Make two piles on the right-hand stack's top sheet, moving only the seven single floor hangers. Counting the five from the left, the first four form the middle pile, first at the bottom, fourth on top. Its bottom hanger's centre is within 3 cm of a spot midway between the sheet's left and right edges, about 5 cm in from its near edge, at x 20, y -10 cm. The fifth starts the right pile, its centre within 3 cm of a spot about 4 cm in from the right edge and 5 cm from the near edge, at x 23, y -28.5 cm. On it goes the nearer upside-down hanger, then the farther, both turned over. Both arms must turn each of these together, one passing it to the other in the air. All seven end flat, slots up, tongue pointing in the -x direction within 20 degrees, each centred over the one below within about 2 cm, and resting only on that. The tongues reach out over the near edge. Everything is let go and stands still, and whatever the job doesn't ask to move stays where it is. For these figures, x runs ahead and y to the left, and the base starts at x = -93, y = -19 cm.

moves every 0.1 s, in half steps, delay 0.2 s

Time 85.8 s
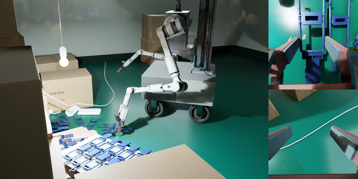C520 R455691919430569518528504596078e597646885 L468733669472595491469500595055e569635641 E558549

L497488500
hold
hold
L490500493e494502503
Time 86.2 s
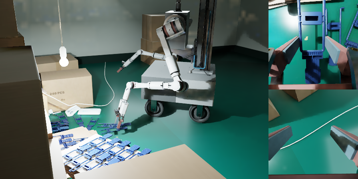C520 R455691919430569518528504596078e597646885 L468723668471595491469500595055e570633638 E558549

L463500472494502500490e479506508
L431500445492504500490e458512516
L405496426493504502490e442514522
L387488410493502502490e428514529
L386484409e416512532
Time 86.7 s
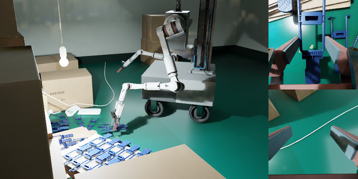C520 R455691919430569518528504596078e597646885 L459724659472595487472505596055e563634640 E558549

L386478414e411508535
L398478425503500500490e412502534
L417482443507502498490e419498532
L429482459510500501490e430494528
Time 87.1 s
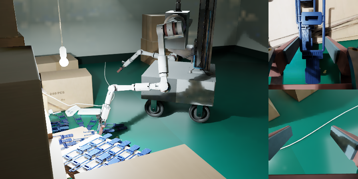C520 R455691919430569518528504596078e597646885 L439721642472595485473508596055e548637646 E558549

L447486475509500502490e449494521
L470490489506500503490e469496513
L487494496e489498506
hold
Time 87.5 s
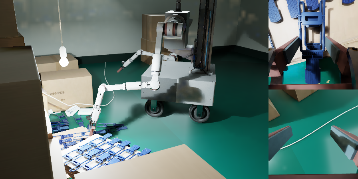C520 R455691919430569518528504596078e597646885 L424718632472595491474502597055e534636651 E558549

hold
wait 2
L499526504
L496548507
L499534504
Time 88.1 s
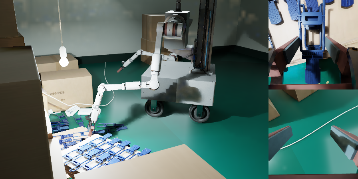C520 R455691919430569518528504596078e597646885 L422719632471595491474501597055e532636652 E558549

L500518503
L500516500
L500514500
L500512500
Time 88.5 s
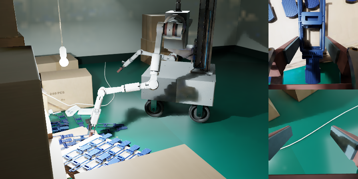C520 R455691919430569518528504596078e597646885 L422725632471595491474501596055e531636654 E558549

L500508500
L500504500
L500502500500500500514
L500500500500500500514
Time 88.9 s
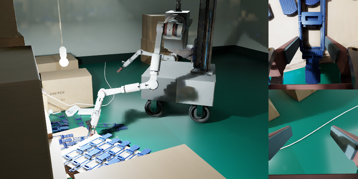C520 R455691919430569518528504596078e597646885 L422727632471595491474501596055e531636654 E558549

L500500500500500500512
hold
L500496500
L500492500
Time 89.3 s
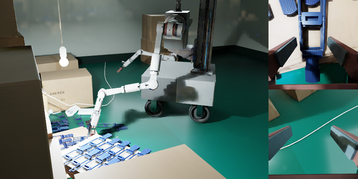C520 R455691919430569518528504596078e597646885 L422727632471595491474501596067e531636654 E558549

L500468500500500500509
L500446500500500500509
L497466500500500500507
L499492499
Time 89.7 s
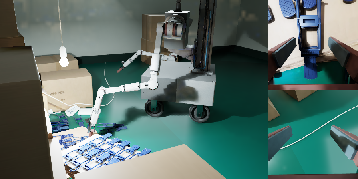C520 R455691919430569518528504596078e597646885 L422723634471595492474500597072e531636654 E558549

hold
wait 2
L502502504e503500497
L509504517497498500500e510502495
L520506535494498497500e519504491
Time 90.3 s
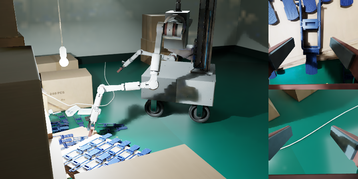C520 R455691919430569518528504596078e597646885 L422720633471595492474500597075e532636653 E558549

L531510555493498496500e526504489
L540514572493496499500e535506486
L554520593494496500500e542506484
L565522606497496500500e542504484
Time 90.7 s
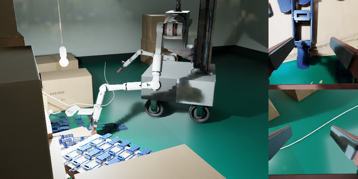C520 R455691919430569518528504596078e597646885 L425721640472595488471504596075e535636652 E558549

L577522611500496500500e542504484
L586522614503496500500e542502484
L582518605507494501500e539502487
L578514593507496501500e535500489
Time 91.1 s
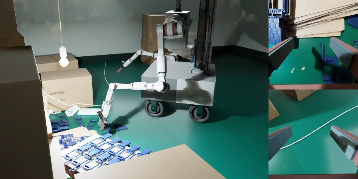C520 R455691919430569518528504596078e597646885 L440725665472595485466505594075e544637648 E558549

L565508571506498500500e527500492
L541504541e517500494
L516502515e506500497
L503502503
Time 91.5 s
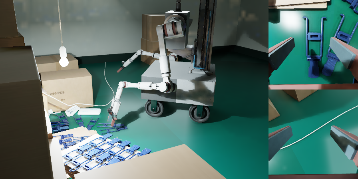C520 R455691919430569518528504596078e597646885 L453727682472595489463500593075e550638646 E558549

hold
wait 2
L496522499e497502503
L487564496501502501500e489506515
L487570493e488506516
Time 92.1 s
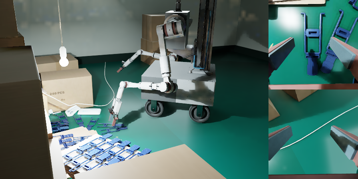C520 R455691919430569518528504596078e597646885 L455729684472595489463500593075e551638646 E558549

L496534496e491504510
L499506499
hold
hold
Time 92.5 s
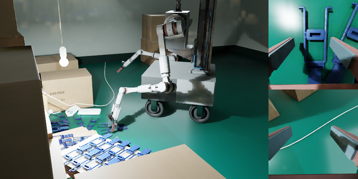C520 R455691919430569518528504596078e597646885 L454738682472595489464500593075e550638648 E558549

hold
L499502504
L496504513500502500500
L499510510
L500516503
L500514500
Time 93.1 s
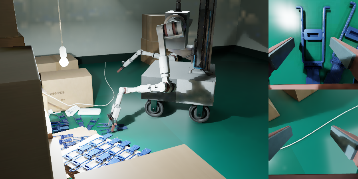C520 R455691919430569518528504596078e597646885 L453739683472595489464500593075e549639648 E558549

L500508500
L500504500500500500468
L500500500500500500468
L500500500500500500476
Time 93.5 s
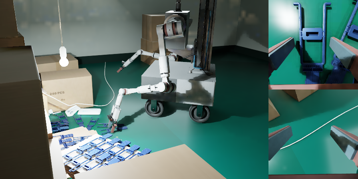C520 R455691919430569518528504596078e597646885 L453741683472595489465500593072e549639649 E558549

L500502500499500499490
L500500500500500500490
L500500500500500500490
hold
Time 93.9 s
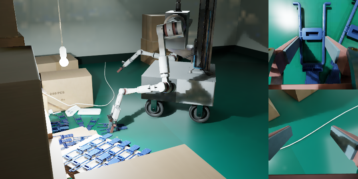C520 R455691919430569518528504596078e597646885 L453741684472595489465501594055e548639650 E558549

hold
L499496499
L500492500
L500470500
L500450500
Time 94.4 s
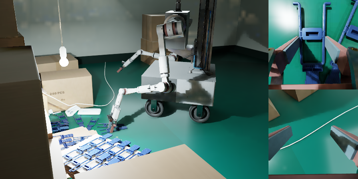C520 R455691919430569518528504596078e597646885 L453741684472595489465500594055e548639649 E558549

L499446501
L499446501
L500468500
L500492500
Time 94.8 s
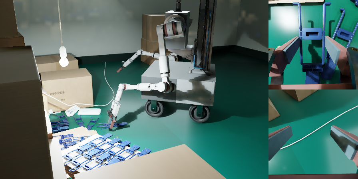C520 R455691919430569518528504596078e597646885 L453731685472595489465500594055e548638647 E558549

hold
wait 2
L493498493e497500500
L475496474497502500490e490498502
L451492447494502500490e480498504
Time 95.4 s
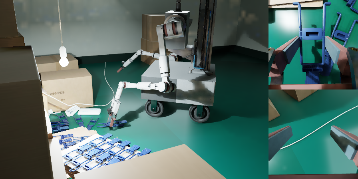C520 R455691919430569518528504596078e597646885 L453728685472595489465500594055e548637646 E558549

L432486426494502500490e471498508
L417478407493502502490e464496510
L413474396493502502490e457494512
L415470392496502499490e452494513
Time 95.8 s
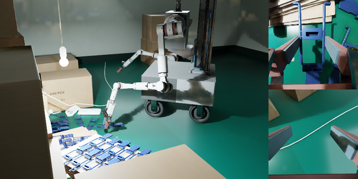C520 R455691919430569518528504596078e597646885 L445727674472595486467504594055e545637647 E558549

L423468394e450492516
L428466398503500500490e451490515
L440470409504502498490e454490515
L450474424507502501490e457490515
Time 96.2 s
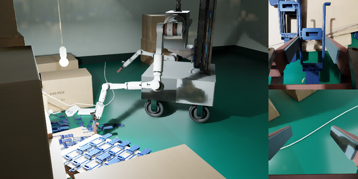C520 R455691919430569518528504596078e597646885 L426721648473595484470508595055e534635650 E558549

L462480441509502502490e467490513
L474484454507502501490e471492511
L479488470506500503490e478494509
L487494482e487496505
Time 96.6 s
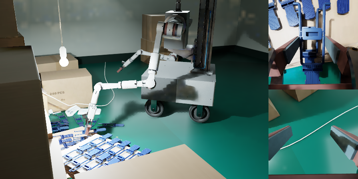C520 R455691919430569518528504596078e597646885 L417717634473595488473504596055e527634652 E558549

L494498495e494498500
hold
hold
hold
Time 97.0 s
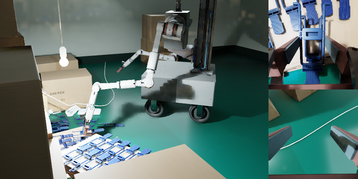C520 R455691919430569518528504596078e597646885 L414715630472595491473501596055e524633653 E558549

hold
L500524503
L500546503
L503540503
L500524503
L500516500
L501512501
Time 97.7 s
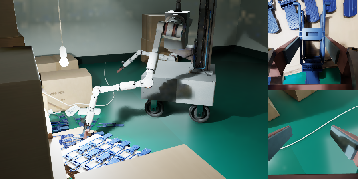C520 R455691919430569518528504596078e597646885 L414722630471595491472501596055e523633654 E558549

L501508501
L500506500
L500502500501500499514
L499500501500500500514
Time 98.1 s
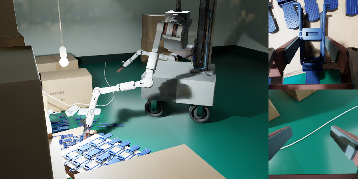C520 R455691919430569518528504596078e597646885 L414724630471595491472501596055e522633655 E558549

L500500500500500500512
hold
L500496500
L500492500
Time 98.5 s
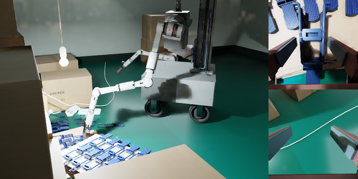C520 R455691919430569518528504596078e597646885 L414724630472595491472501596067e522633655 E558549

L500458500500500500509
L500426500500500500509
L497452497500500503507
L499488499
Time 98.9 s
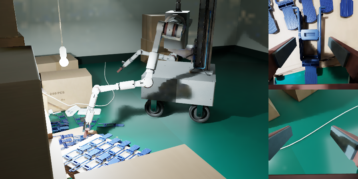C520 R455691919430569518528504596078e597646885 L414718631472596492473501596072e523633655 E558549

hold
hold
hold
hold
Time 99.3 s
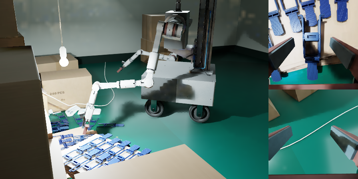C520 R455691919430569518528504596078e597646885 L413714630471595491473501596075e524633653 E558549

L502500507499502499500e500500497
L501502528496504499500e505500494
L505508559490508499500e515504489
L515514593487514499500e525506488
L531522626490518502500e532508483
L553534658493520502500e537508483
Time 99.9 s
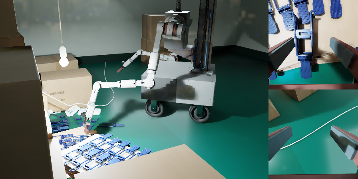C520 R455691919430569518528504596078e597646885 L414715637471595489475504597075e525633652 E558549

L579542671497520500500e536508484
L603542684504520498500e536508484
L621540676508520497500e535506486
L618532649511516497500e531506487
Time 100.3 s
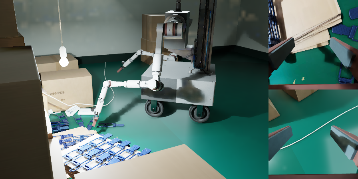C520 R455691919430569518528504596078e597646885 L427722674468594489488508599075e533635649 E558549

L605524616510512495500e525504490
L568512568507508495500e514502497
L527504524e504500498
L503500503
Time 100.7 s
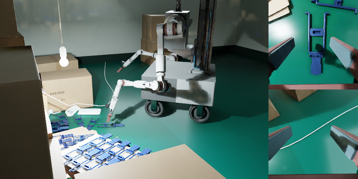C520 R455691919430569518528504596078e597646885 L448727702469595498498501600075e538636646 E558549

hold
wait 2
L499522501e502506510
L499562501e504512522
L503570503e502512524
